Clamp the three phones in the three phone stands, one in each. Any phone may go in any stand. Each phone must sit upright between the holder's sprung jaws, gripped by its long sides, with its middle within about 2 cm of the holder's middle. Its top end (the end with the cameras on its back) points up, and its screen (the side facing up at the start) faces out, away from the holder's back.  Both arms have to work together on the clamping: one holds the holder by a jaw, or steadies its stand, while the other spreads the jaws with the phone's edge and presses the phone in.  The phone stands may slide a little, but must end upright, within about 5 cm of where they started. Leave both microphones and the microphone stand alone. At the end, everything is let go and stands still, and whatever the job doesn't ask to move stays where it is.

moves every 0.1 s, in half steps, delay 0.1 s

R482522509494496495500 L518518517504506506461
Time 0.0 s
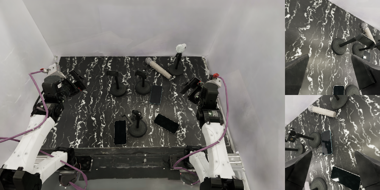C557 R561672377503542590583549474091 L420666382503537593587453516091

R465542519486490491500 L536536532507512514461
R456556524482488487500 L546546544511516518472
R455562530482490483500 L552542553518518522500
R461562532483494479500 L550532559526516525500
R465550532489494477500 L547518560531514523500
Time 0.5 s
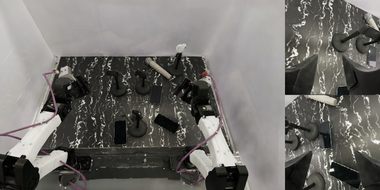C557 R553682379498554584587542475091 L427678386508540591591460509052

R464542534494496475500 L551506561535514523500
R465544537495496473500 L551508561538514522500
R464540539497496474500 L551510557536512521500
R462542539498498471500 L553512551538512522500
R460540543501498470500 L556508550541512521500
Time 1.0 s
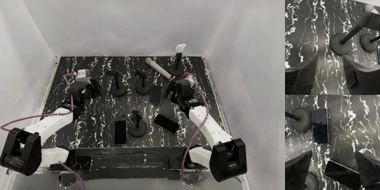C557 R543696382499565576594527478091 L438690394514533593596472495052

R459530545505498471500 L555504548542510519500
R457528549509500471500 L556504546543510518500
R458518553514502471500 L554500541543508516500
R454510556517502473500 L551496537544508514500
R467492551518502480500 L536482528538504509500
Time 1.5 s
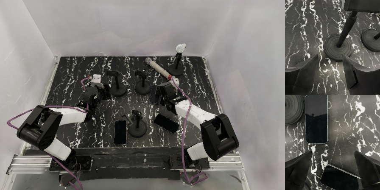C557 R534711385507570571598507483091 L449701400520523595598487483052

R475486548519504482500 L530474525537504506500
R479482545520506485500 L526468521533502505500
R473484545519504487500 L527476517531502504500
R473488538517504488500 L525484512524502505500
R479484536516504490500 L521480512523502502500
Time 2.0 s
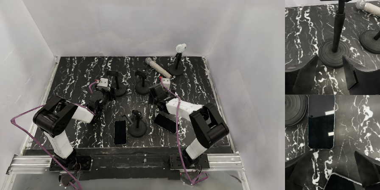C557 R529716388513567573599497484091 L455705403522513597597495478052

R481478535516504490500 L518476513522502501500
R482478534515504492500 L516476512522500501500
R481480531515504492500 L518480513520502500500
R482482529512504493500 L521478512520502500500
R484482530512504493500 L518476513518502500500
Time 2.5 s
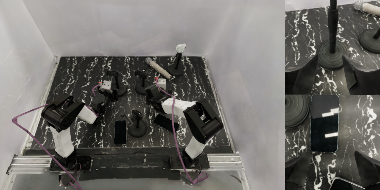C557 R527719390517565574599492485091 L457707404524508597597498477052

R487476527513504495500 L515470511516500499500
R490474526512504497500 L512466512514500498500
R492472523512504497500 L510466511514500498500
R492472523512502499500 L509468513512500497500
R492472523512502499500 L510468511512500497500
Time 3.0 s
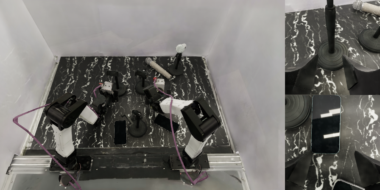C557 R526720391518564574598491484091 L458707404524507597597500476052

R492474523512502499500 L510470511512500497500
R492474521512502499500 L510470511512500497500
R493474519510504498500 L510470511512500497500
R493476519510504498500 L510472511511500496500
R493476519510504498500 L510474511510500498500
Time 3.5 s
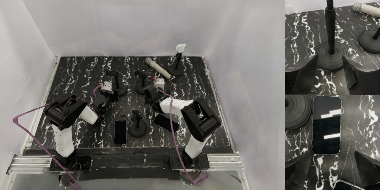C557 R526719391518564575598491485091 L458707404524505597597500476052

R493476519510504498500 L508478511510500498500
R493476519510504498500 L507482508507500499500
R493476519510504498500 L506484507507500499500
R493476519510502498500 L506484505505500498500
R494480517507502499500 L506482505507500499500
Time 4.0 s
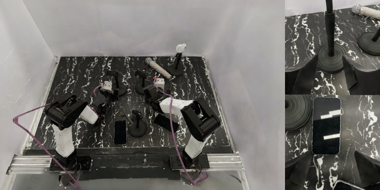C557 R526718392518563576598491484091 L458706404524504597597500476052

R498486510 L506484505505500498500
R499492506 L506484505505500498500
R499492506 L506484505505500498500
R499492506 L506484505505500498500
R499494506 L506484507505500498500
R500494504 L506484505505500498500
R500494504 L505486504
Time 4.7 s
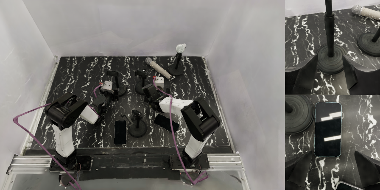C557 R525717393518562577598491483091 L459705405524503597597500476052

R500494504 L503490504
R500494504 L501492503
R500494504 L501490503
R500494504 L501492503
R500496504 L501492503
L501492503
L501492503
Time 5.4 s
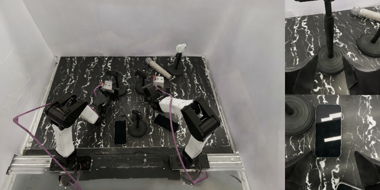C557 R525716393519561577598491483091 L459705405524503597597500476052

L501492503
L501492503
L501492503
L501494503
L502496501
hold
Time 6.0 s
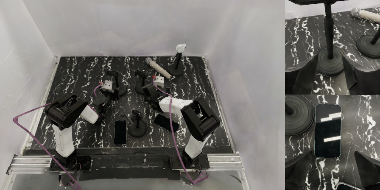C557 R525716393519561577598491483091 L459704405524501597597500476052

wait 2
R493520519505500504500 L505500518
R486536535506500505500 L507500532
R485540537507500508500 L508504535
R491538529506500507500 L505514537
R495524520507498508500 L503522537494500504500
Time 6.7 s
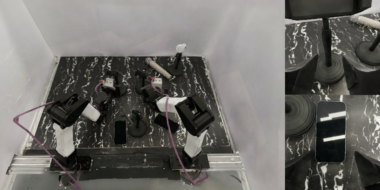C557 R523723396519561577598490484091 L462701409524498597597498476052

R500516515506498507500 L501524536493500506500
R503522508502500505500 L498526532491500505500
R508528502 L499528526490502507500
R509528500 L500528524490502507500
R510526498 L501530522490504507500
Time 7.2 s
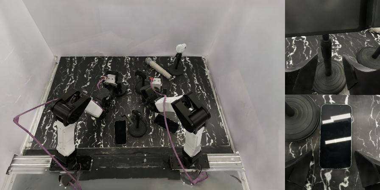C557 R522725399518559579598492484091 L463701416523496597597498477052

R510524498 L500530520490504507500
R512522497 L498528514491504505500
R510514498500500504500 L496526509491502505500
R510508498 L496526503491502505500
R511506496 L495524502491502505500
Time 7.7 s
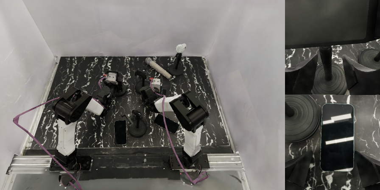C557 R521727400517558579598493484091 L464701419523497597597499477052

R511508494 L495524502491502505500
R511510494 L495524502491502505500
R511508494 L495524502491502505500
R511508494 L495522502491502505500
R511508494 L495522502492502503500
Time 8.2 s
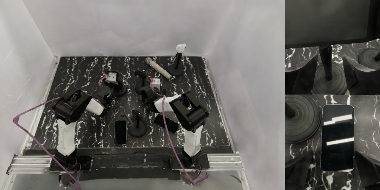C557 R521727400517558580598493484091 L464702419523497597597499477052

R511508494 L495522502492502503500
R511508494 L495520502492502503500
R510510493 L495520502492502503500
R506508492 L495520502492502503500
R500504496 L495520502492502503500
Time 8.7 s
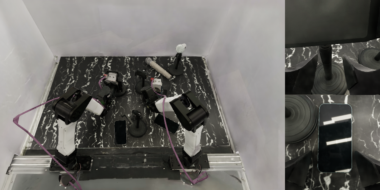C557 R523727399518558579598493483091 L464702419523498597597499477052

L495520502494502504500
L497518501494502504500
L497514501
L501510498
L500508500
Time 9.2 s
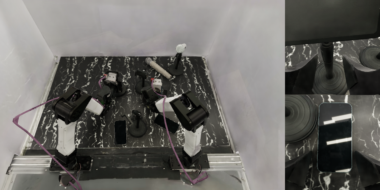C557 R523728399517559579598494483091 L463703419523500597597500477052

L500508500
L500508500
L500506500
L500506500
L500506500
L500506500
L500506500
L500506500
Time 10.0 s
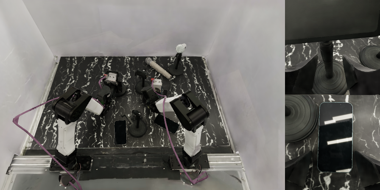C557 R522728399516559579599494484091 L463704419523500597597500477052

L500504500
hold
hold
hold
hold
R504504500500502500495
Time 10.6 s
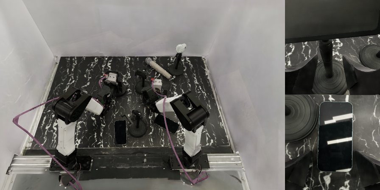C557 R522728399516559579599494484091 L463704419524501597597500476052

R507508499500502500495
R507508499500502500490
R506508501500502500493
R506508501500502500495
R506506501
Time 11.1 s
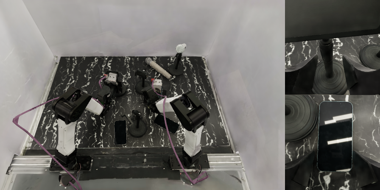C557 R522728399516559579599495484081 L463704419524501597597500476052

R504508500
R504506500
R504506500501502498460 L500500500500500500460
R506506501501502498460 L500500500500500500460
R506504501501502498460 L500500500500500500460
R506502501501502498460 L500500500500500500483
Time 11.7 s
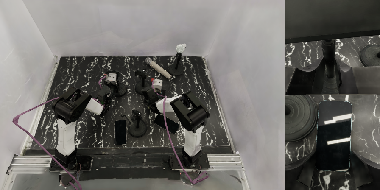C557 R522728399516559579599495484071 L463704419524501597597500476018

R504502500501502498460 L500500500500500500483
R504500500 L500500500500500500483
R505472494 L493508497497508501490
R509442486 L485512495496516503490
R507434486 L484516492496518505490
R503416484 L484514488496524505490
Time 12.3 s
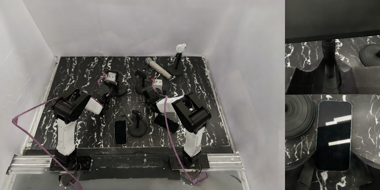C557 R524726397517560578598493484071 L463704419528501596596499472018

R499416478505502503490 L485516480496528505490
R499438469500486504490 L485514475496534505490
R492454465497472507490 L487514472496538505490
R480474467493458510490 L488514468494540504490
R475488468491450509490 L493514468494542504490
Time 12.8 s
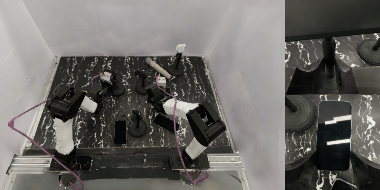C557 R525714390510562578599495491071 L460704419544500590590499456018

R469492477491446509490 L497514468494530504490
R462488482496442509490 L503514470494520504490
R455482488500440509490 L511506472495514502490
R451478491503438508490 L516500475497512501490
R451478497506438507490 L516502475497510501535
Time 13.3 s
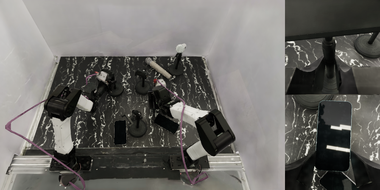C557 R523714383485569571598499521071 L458704418555500584584499445018

R449478500510436507490 L514502475497510501535
R452482504511436505490 L498500462497508501532
R452484504514436504490 L482498449
R450482512518436504490 L465494428
R449486514520436505490 L454474423505502498500
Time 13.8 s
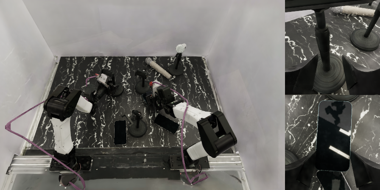C557 R519715379463571560585500552071 L458708413558505581581497442051

R449494516520436505490 L464460445512500497500
R449502516520436505490 L483454470515502496500
R447508510518434508490 L500460487515504496500
R444506507521434512490 L502470490511504496500
R441500499519434520490 L501472489510502498500
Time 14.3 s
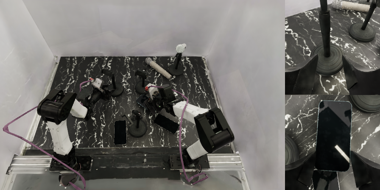C557 R514718377446570547563498577071 L453707406558505581581497442051

R442494488519436526490 L500476491508500497500
R451508492515450525490 L500476491507500499500
R460520497513466519490 L500476491507500499500
R466528506510478516490 L498476490507500499500
R473516511509486513490 L498476490507500499500
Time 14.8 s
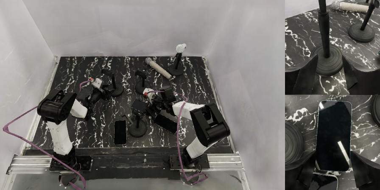C557 R510723373431565533542499591071 L453707406559504581581497441051

R473508516511488514490 L500476491507500499500
R474502519512490512490 L500476491507500499500
R474506517512490512490 L500478491507500499500
R477510511508490511490 L500476491507500499500
R477504511508492511490 L498476490507500499500
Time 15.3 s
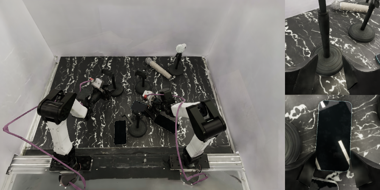C557 R509727374430563533540497592071 L453707406559504581581497441051

R481508509505492509490 L498476490508500497500
R482512505505492509490 L500476491508500497500
R482516505503492508490 L500478491507500499500
R484514501501492507490 L500478491505500498500
R485512500499494506490 L500478491505500498500
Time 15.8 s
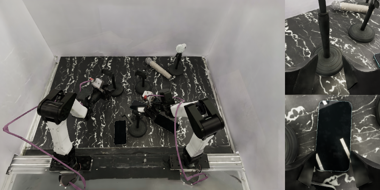C557 R508728375428561534539495592071 L453707406559504581581498441051

R487510499499494506490 L498478490505500498500
R488512497497494505490 L498478490505500498500
R488510497497494505490 L498478490505500498500
R488510497497494505490 L500478491505500498500
R488510497497494505490 L500478491505500498500
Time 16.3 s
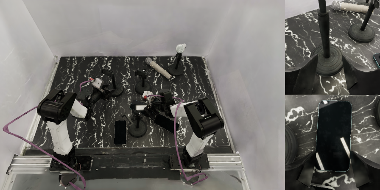C557 R508728376428560534539495592071 L453707406559504581581498441051

R488510497497494505490 L500480491505500498500
R488510497497494505490 L499486493
R488510497497494505490 L500488491
R490510498497494505490 L499488493
R493508497 L499488493
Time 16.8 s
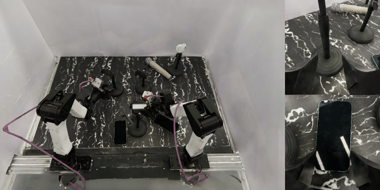C557 R507728376426559533538495593071 L453706406559503581581498441051

R497508496 L499488493
R502508496 L499488493
R502508496 L499488493
R502508496 L499488493
R502508496 L500488496
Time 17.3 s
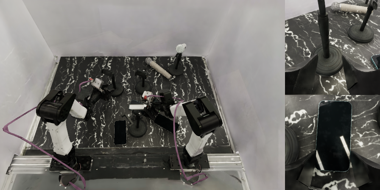C557 R506728376425557532536496593071 L453706405559503581581498441051

R502508496 L501490498
R502508496 L500494500
R502508496
R502508496
R502508496
R504508497
R504508497
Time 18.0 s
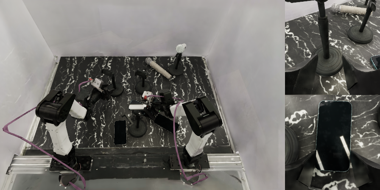C557 R506728376424557532536496593071 L453705405559502581581498441051

R504508497
R504508497
R504508497
R504508497
R504508497
R504508497497502496520 L502490496488498488539
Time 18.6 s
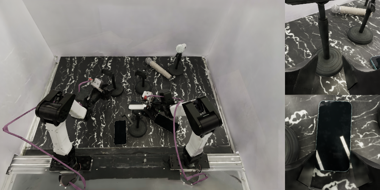C557 R506728376424557532536496593071 L453704405559501581581499441051

R504506497497502496520 L502478492475498477539
R513480495497502496519 L502468486464496468528
R522454490 L502470481455496464500
R531426486 L502486477448496465500
R533398491 L504502473441496466500
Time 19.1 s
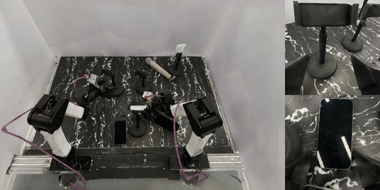C557 R507728374425559530536499593089 L453694403558499581580483442090

R522396506508500502500 L504516478448496474500
R509416513509498504462 L510514469446496475500
R500446509507498503462 L515508463441496475500
R500462504506498505473 L527502447435498478500
R499458511510498507500 L536496437433500482500
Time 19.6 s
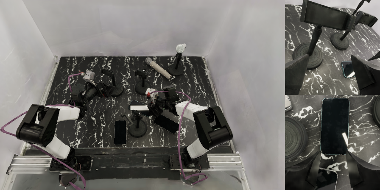C557 R512719372427562530538500593053 L454690397558510581576456451090

R499454513512498508500 L554506432433504493500
R499450513514498509500 L564526430432508504500
R497450512514498507500 L548542445440504510500
R497448512514498509500 L551552449443506518500
R500450509514498509500 L554552450445506523500
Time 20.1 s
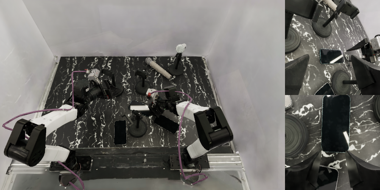C557 R513719371428563529538501593052 L465686386564528571570440461090

R500454509512498508500 L547538460455506521500
R503452504514496509500 L557540463454506523500
R505454498512496508500 L556554465450504527500
R503456499512496508500 L546556473453502524500
R507458494510496507500 L556556469451500525500
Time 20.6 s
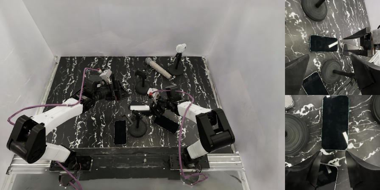C557 R514717371428562530538500592052 L477688379565549558573439468090

R510462489510496507500 L556558471448496526500
R510466489508498506500 L545548479457494522500
R510466489510498507500 L547552476454490523500
R511466492507498508500 L540558477450484523500
R513466495508498506500 L547560484445476523500
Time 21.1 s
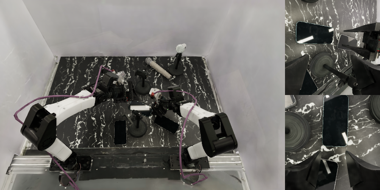C557 R517715369427562531538499592052 L488693376561566544578440481090

R513464500510498507500 L548564483442472524500
R508464502512498508500 L533568480442466524500
R506462505513498506500 L521566483442462524500
R506464507513498506500 L512562488445458523500
R505464509513498506500 L507560490447456524500
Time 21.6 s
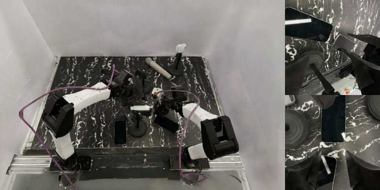C557 R520713369428561532539499592052 L498701376551581531583445509090

R504462511513498506500 L500558491450454523500
R500460513513498506500 L496558489451452524500
R498460514513498506500 L488556492454452523500
R497458516514498507500 L485554495454450523500
R496456518514498507500 L478552499456450524500
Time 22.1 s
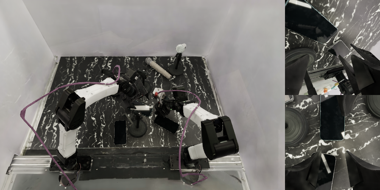C557 R521714369428562532540499592052 L500707378539590521579456542090

R495454520514498507500 L473550501457448522500
R493454519514496507500 L466548502459446523500
R491454520514496507500 L457546506459444523500
R491454520514496507500 L452544508460444523500
R490452522514496507500 L452542508460446523500
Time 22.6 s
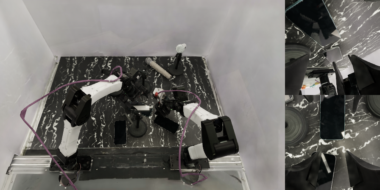C557 R521714369428562532540499592052 L499711380530594512565470570090

R490454522514496507500 L457538498467460522500
R489454519514496507500 L460536495470464521500
R489456519513496506500 L462534491473470520500
R488456516513496506500 L463532494474470519500
R487456518512496508500 L462532496474472519500
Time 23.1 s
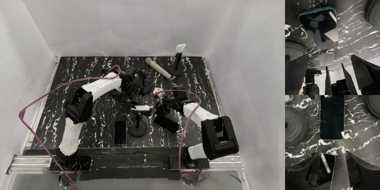C557 R521713369428562532540499592052 L495713383525597507548482586090

R486458516512496508500 L465532490476478518500
R486458516512496508500 L471530486481486518500
R483458512510494507500 L477528483483492517500
R482460511510494507500 L480528482486494516500
R482460509510494507500 L482526483486496516500
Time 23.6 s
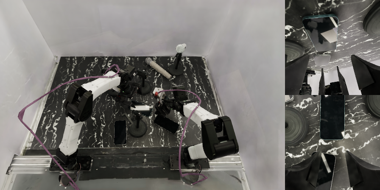C557 R521713369428562532540499592052 L493714385523597505540486590090

R481460509510494507500 L482528483486496516500
R481460509510494507500 L480526482487498514500
R480460510510494507500 L482528483487498514500
R482460514510494507500 L481528480487498514500
R482458514512494508500 L481528480486498516500
